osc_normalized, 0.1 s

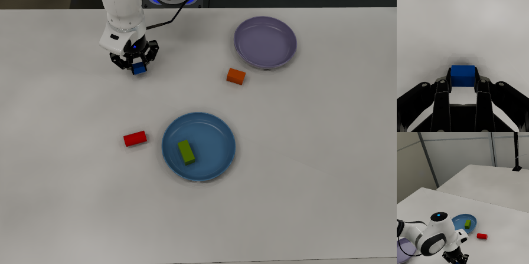R 461 -83 22, 1 0 -100, 35 -94 0, 35. Camera 1039 78 859, -40 2 -91, 0 100 2

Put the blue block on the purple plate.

[-0.015, 0.051, 0.112, 0.000, 0.000, 0.000, 1.00]
